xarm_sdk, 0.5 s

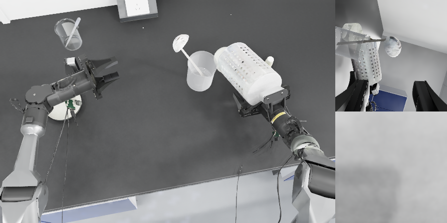R 493 -406 84, 92 21 -33, 23 -97 1, 99. L 575 9 209, 31 -95 -4, 23 3 97, 42. Camera 98 -55 990, 38 -7 -92, -19 -98 0
right.set_servo_cartesian([493.1, -406.1, 84.1, 178.1, -70.5, 15.2])
right.set_gripper_position(850)
left.set_servo_cartesian([575.1, 8.7, 208.7, 92.5, 13.4, 18.4])
left.set_gripper_position(358)

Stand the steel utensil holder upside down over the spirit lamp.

right.set_servo_cartesian([496.7, -406.6, 86.2, 178.5, -68.3, 14.6])
left.set_servo_cartesian([574.9, 8.6, 208.7, 92.5, 13.4, 18.4])
left.set_gripper_position(361)
